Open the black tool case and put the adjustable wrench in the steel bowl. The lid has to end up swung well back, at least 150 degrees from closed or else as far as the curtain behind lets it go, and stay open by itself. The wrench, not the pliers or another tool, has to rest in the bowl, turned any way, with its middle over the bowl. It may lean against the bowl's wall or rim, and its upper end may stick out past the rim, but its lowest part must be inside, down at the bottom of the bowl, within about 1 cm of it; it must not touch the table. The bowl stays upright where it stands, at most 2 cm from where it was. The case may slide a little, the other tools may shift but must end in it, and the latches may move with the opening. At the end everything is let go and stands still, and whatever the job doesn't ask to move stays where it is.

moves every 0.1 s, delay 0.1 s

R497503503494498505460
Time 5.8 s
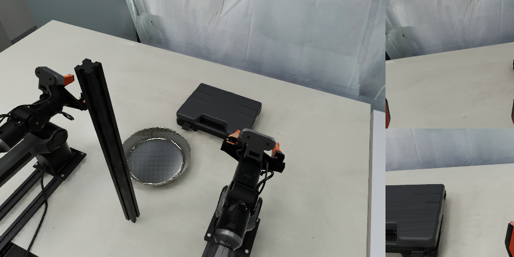C548 R547650377532523592593513465093 L419644426551517585585508448100

R493505507488496509460
R491507510484496512460
R491507512482496512479
R491509513481496512492
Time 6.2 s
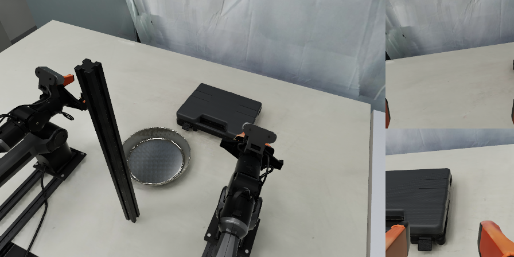C548 R545652379524542587592518466048 L419644426551517585585508448100

R490511514480497512500
R490513515479498511500
R491514516479499510500
R492516517478500507500
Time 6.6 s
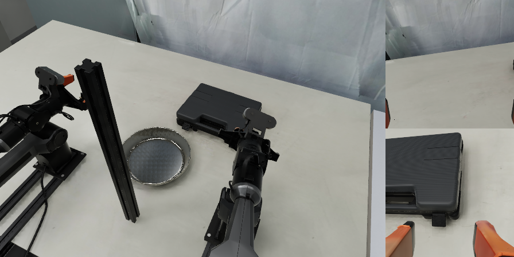C548 R541656383514562577591523465047 L419644426551517585585508448100

R493518517478500505500
R492521518477500503500
R492524518477501502500
R492526518478501501500
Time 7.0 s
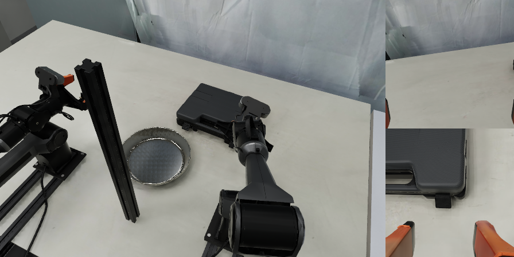C548 R538663389510580559590518460047 L419644426551517585585508448100

R493525516480501499500
R494521513484501498500
R495518510487501498500
R496515507490501498500
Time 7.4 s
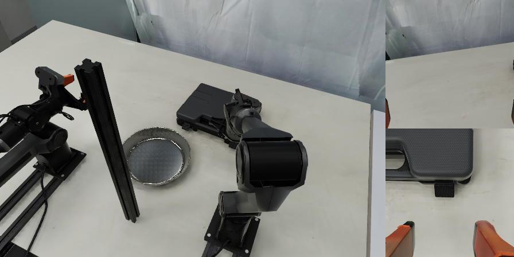C548 R536671393511590541589510455047 L419644426551517585585508448100

R497513506491500497500
R498511505493500497500
R499509504494500498500
R499509504494500498500
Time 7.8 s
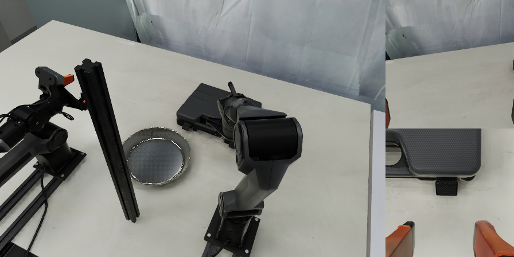C548 R534675395512593534589505454047 L419644426551517585585508448100

R499508504494500498500
R499509503494500498500
R500506502496500498500
R500504501497500498500
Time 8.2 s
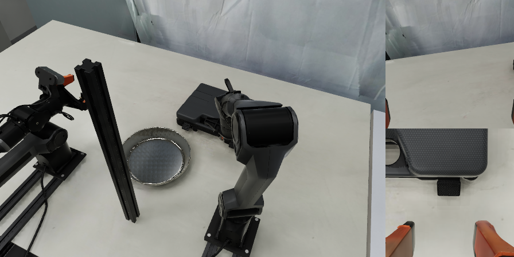C548 R534677396513595529589502454047 L419644426551517585585508448100

R501502500
hold
hold
hold
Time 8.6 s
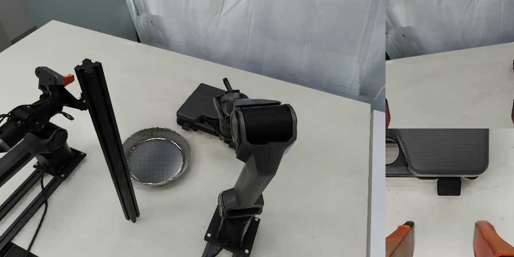C548 R534677396514595529589501454047 L419644426551517585585508448100

hold
hold
hold
hold
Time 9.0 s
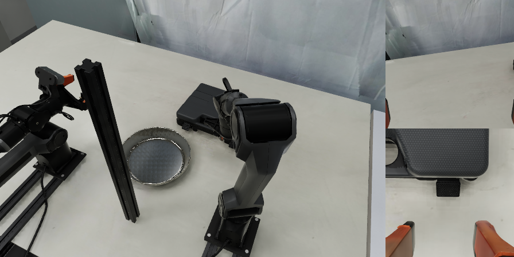C548 R534678396514595528589500454047 L419644426551517585585508448100

hold
R504512506500500500491
R507522511500500500491
R506520511501500500495
R506520511
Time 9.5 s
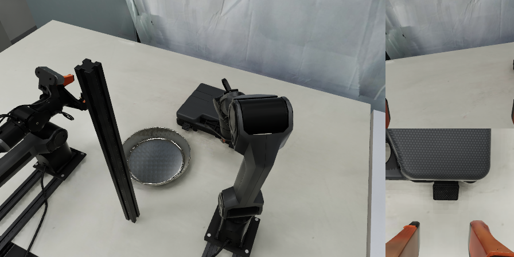C548 R535682398515595527589498454039 L419644426551517585585508448100

R505520509
R505521507
R504517506
R503514504
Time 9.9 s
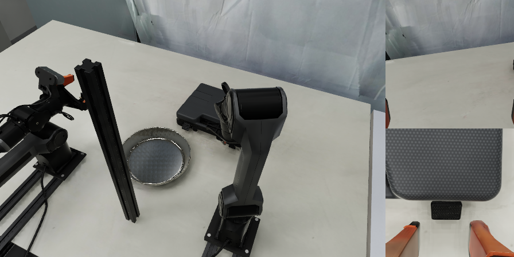C548 R537689401516595527589499454039 L419644426551517585585508448100

R502512503
R502512502
R502511501
R502510501
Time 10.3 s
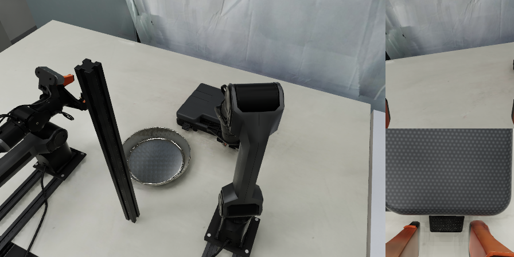C548 R537692402516595528589499454039 L419644426551517585585508448100

R501510501
R501509501
R500506500
R500504499
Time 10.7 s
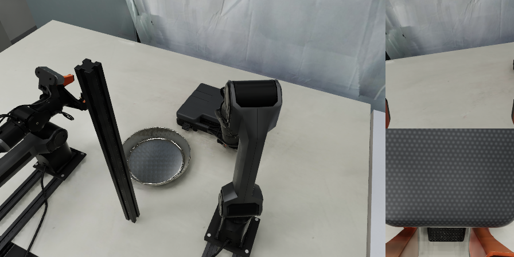C548 R538694403516595528589499454039 L419644426551517585585508448100

R500502498
R500502498
R500502498
R500502498
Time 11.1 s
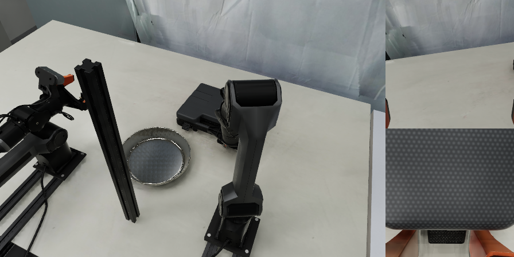C548 R538694403516595528589499454039 L419644426551517585585508448100

R500501498
hold
hold
hold
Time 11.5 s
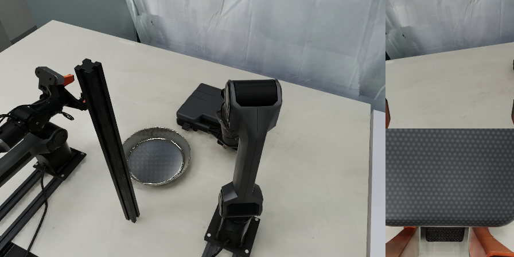C548 R538695402515595528589499454039 L419644426551517585585508448100

hold
R500500501500500500495
R500500501500500500495
R500500500500500500495
R500500500500500500495
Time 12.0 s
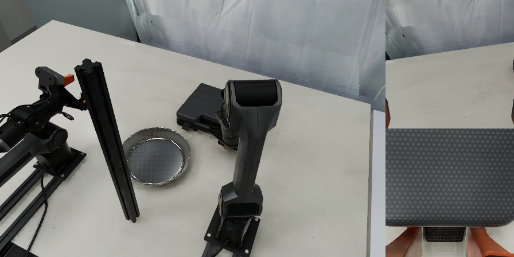C548 R538695402515595528589499454034 L419644426551517585585508448100

R500500500500500500495
R500500500500500500495
R500500500500500500495
R500500500500500500495
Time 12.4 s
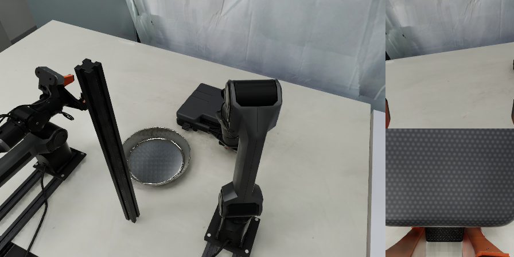C548 R538695402515595528589500454028 L419644426551517585585508448100

R500500500500500500495
R500500500500500500495
R500500500500500500495
R500500500500500500508
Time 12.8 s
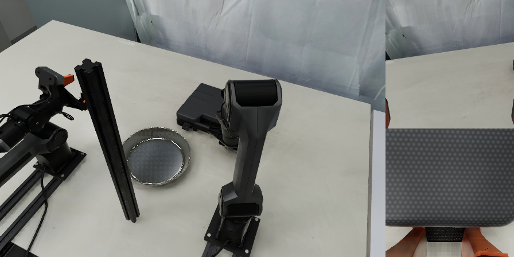C548 R538695402515595528589500454027 L419644426551517585585508448100

hold
R501491501501500500500
R501482503503500499500
R504465507505499497500
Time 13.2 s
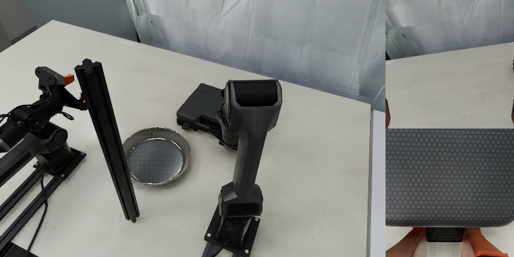C548 R538694402515595529589500454027 L419644426551517585585508448100

R505450511508500496500
R509437519510500495500
R511430525511500495500
R515429532512500494500
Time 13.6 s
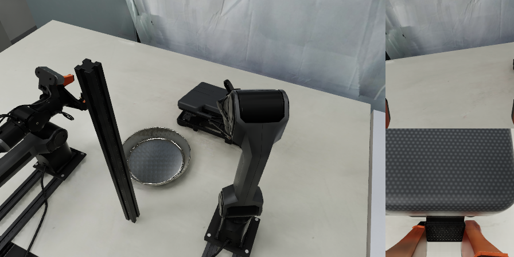C548 R540678406519592535589499454028 L419644426551517585585508448100

R517429537513500494500
R520433543513500494500
R522436547514499494500
R524443552513499494500
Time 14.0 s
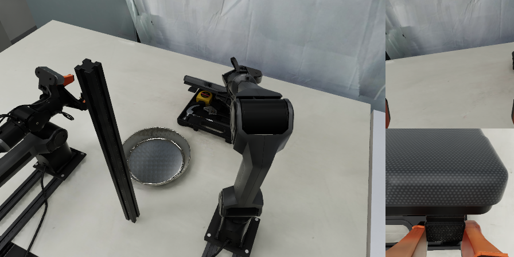C548 R548656421526584548589499454028 L419644426551517585585508448100

R526450553512499494500
R524461551511499495500
R522471547510500496500
R520477544510500497500
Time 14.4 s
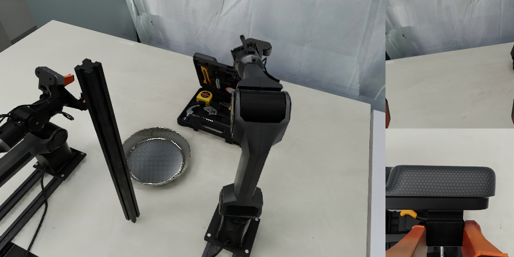C548 R554646434530578555589498455028 L419644426551517585585508448100

R515484534508500498500
R516488535508500498500
R518490538508500497500
R521491544509500497500
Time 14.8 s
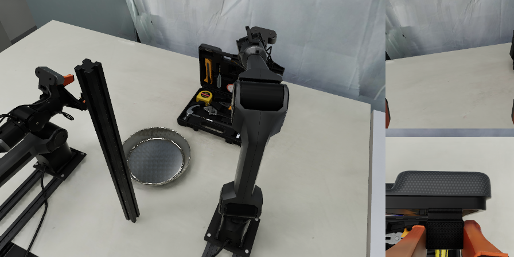C548 R560642445532573560589499455028 L419644426551517585585508448100

R516494534507500497500
R516498534507499498500
R517500536507499497500
R520502542508499497500
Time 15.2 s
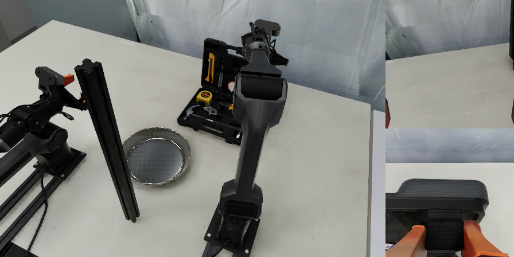C548 R565641456533568565590499456028 L419644426551517585585508448100

R516502532506499498500
R516506531506499498500
R517509533506499498500
R519512538506498498500
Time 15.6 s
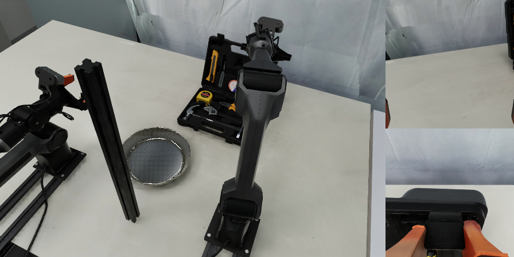C548 R570643467534563570590500457028 L419644426551517585585508448100

R515510529504498498500
R515513528504498498500
R516517529505497497500
R518521534506497496500
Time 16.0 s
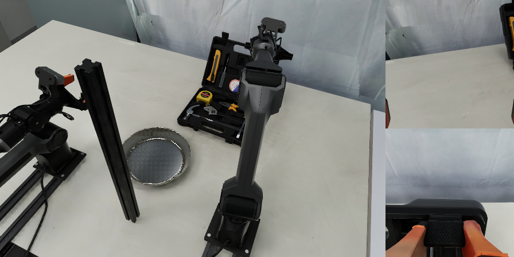C548 R575648477533559574590502457028 L419644426551517585585508448100

R514516526504497496500
R513520523503498496500
R514523524503498496500
R516529527504498495500
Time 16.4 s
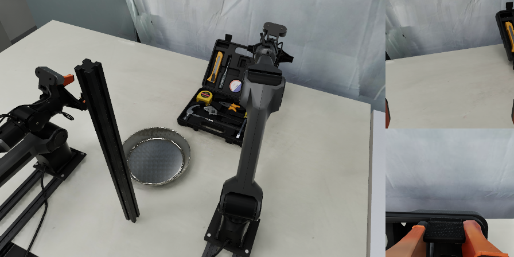C548 R579656486533554577591503459028 L419644426551517585585508448100

R513522521503498496500
R511525518502498497500
R511528517501499497500
R512532518
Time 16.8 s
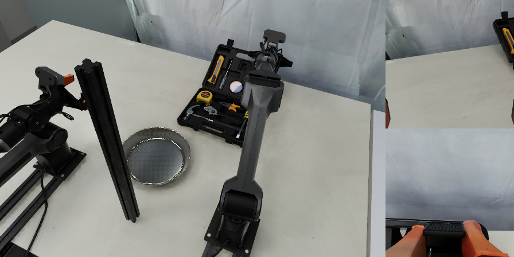C548 R583665493533551579592503460028 L419644426551517585585508448100

R510527515
R508523511
R507519508
R506517506
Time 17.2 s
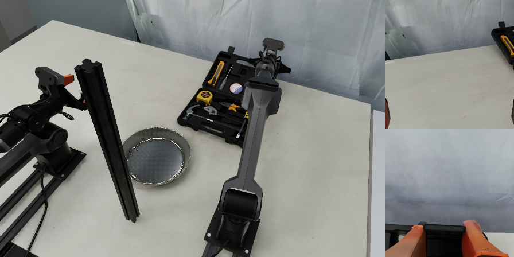C548 R585675497533551579592502460028 L419644426551517585585508448100

R505515505
R505511505
R504508504
R503505504
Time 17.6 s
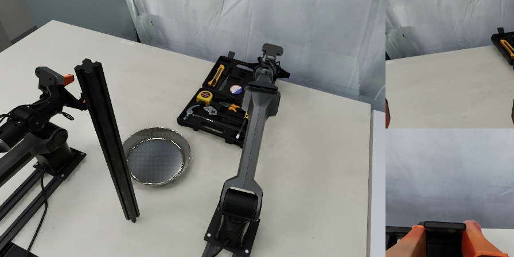C548 R586681498534552579592501460028 L419644426551517585585508448100

R503503504
R503502505
R503501505
R503498505
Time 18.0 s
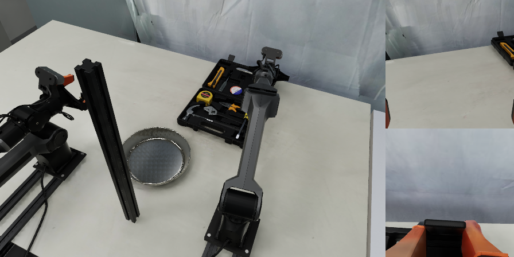C548 R586685498534553578592501460028 L419644426551517585585508448100

R503494504
R502490504
R503488503
R502488503
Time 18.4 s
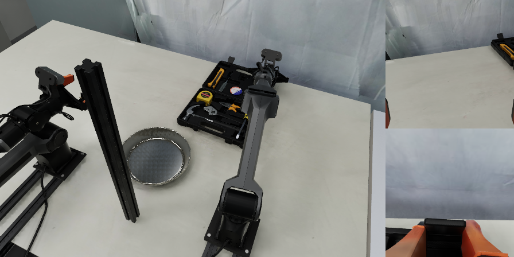C548 R586686498534553578592501460028 L419644426551517585585508448100

R502488504
R502489503
R502490503
R502490503
R502491503
R502492502
R501495501
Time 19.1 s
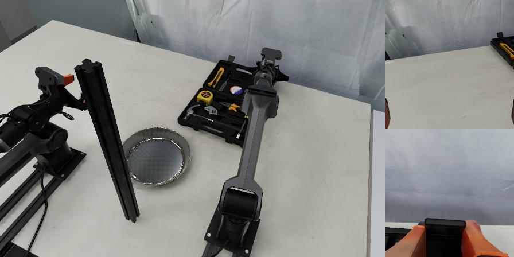C548 R586685499534552579592500461028 L419644426551517585585508448100

R501497500
R501497500
R501498500
R501497500
R501498500
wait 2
R498487494499500500514
R495475489499500500513
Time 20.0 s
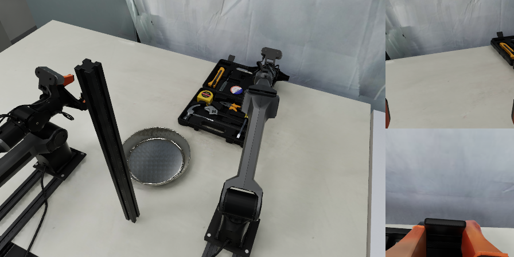C548 R587683499534551579592499461032 L419644426551517585585508448100

R490477481492497496508
R482492476483495493500
R477512474476492491500
R476525471472492491500
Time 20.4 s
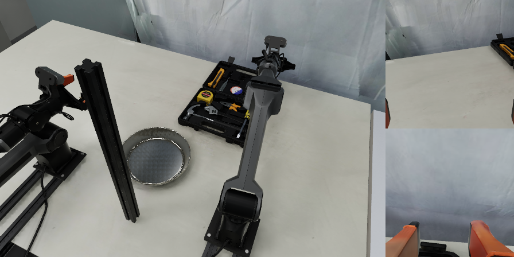C548 R587669494535552578593490465040 L419644426551517585585508448100

R471531471471490491500
R469532470471489492500
R468531470472488493500
R467531469472487494500
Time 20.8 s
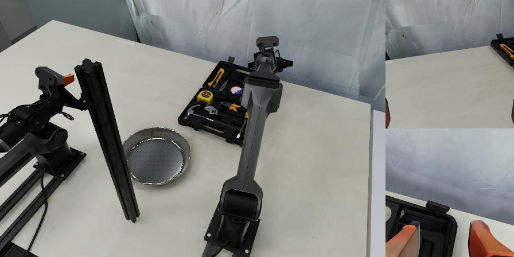C548 R581671486534566567594473480040 L419644426551517585585508448100

R465532468472485495500
R464532467473484496500
R463532466473483497500
R462531465474482498500
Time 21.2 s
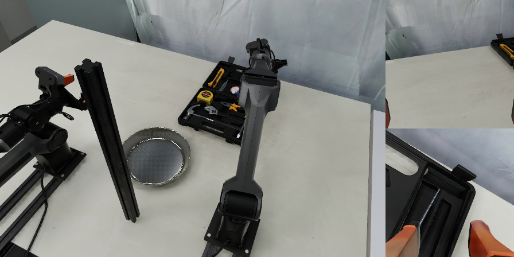C548 R574674479529577556593464502040 L419644426551517585585508448100

R461530465474481499500
R459529464475481500500
R458528463476480501500
R458528462476479502500
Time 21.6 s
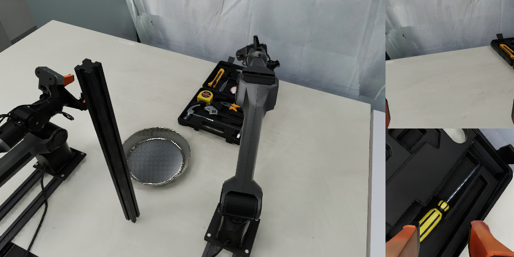C548 R565677470521587545589464528040 L419644426551517585585508448100

R457527462477478503500
R457526461478478503500
R456524461479477504500
R456522460479477505500
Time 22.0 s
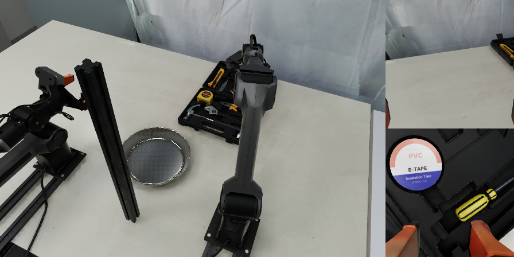C548 R554680461509594533579473556040 L419644426551517585585508448100

R456521460480476506500
R456520459480476506500
R466518467484483505500
R468517469485484505500
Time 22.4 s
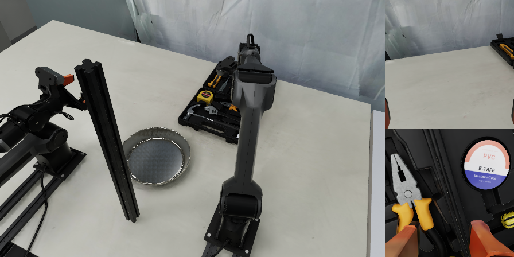C548 R546681454500597523566482573040 L419644426551517585585508448100

R469516469486485505500
R469515468486484505500
R473515473488488504500
R476515475488490504500
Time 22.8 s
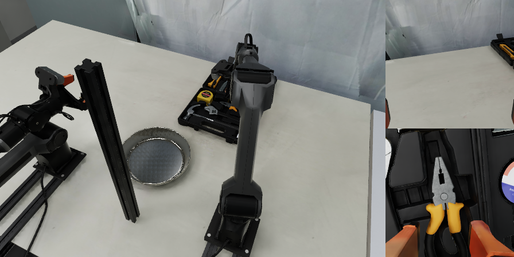C548 R541681450495598518556488582040 L419644426551517585585508448100

R477515475488491504500
R478514475488491504500
R478514475489491504500
R479514476489491504500
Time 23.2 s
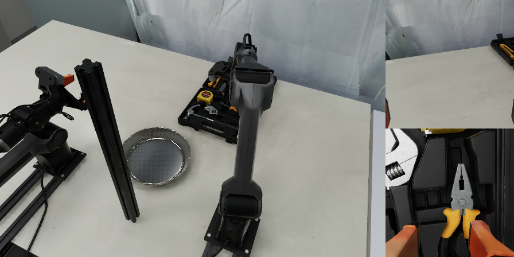C548 R538681448491599515551492586040 L419644426551517585585508448100

R479514476489492503500
R479514476489492503500
R480514477489493503500
R483514480490495503500
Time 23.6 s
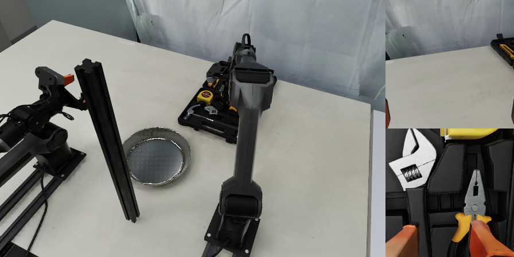C548 R536681446489599512545494589040 L419644426551517585585508448100

R486514481491496502500
R487513482491497502500
R487513483491497502500
R487513483491498502500
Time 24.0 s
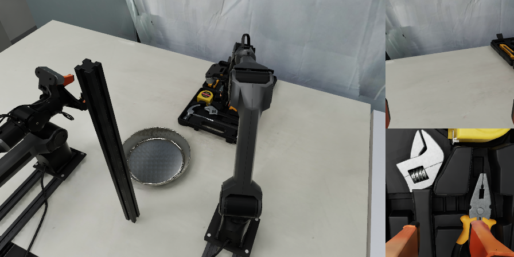C548 R535681445489599510544496590040 L419644426551517585585508448100

R489512485492498502500
R493510490495499501500
R497508495497500501500
R499506498
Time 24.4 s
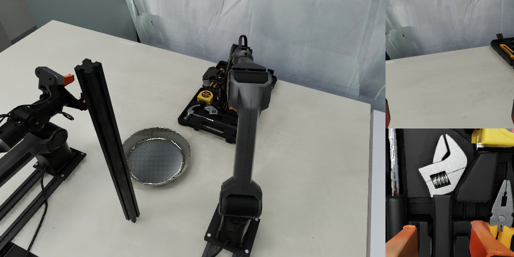C548 R532683441487599505543501590040 L419644426551517585585508448100

R500503499
hold
hold
hold
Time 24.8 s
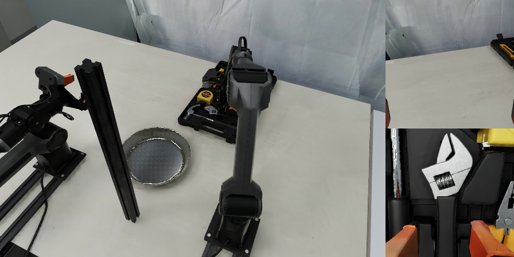C548 R532684441487599504543502590040 L419644426551517585585508448100

hold
R500507501
R499514501500501500500
R498516502
R499516503
R499513504
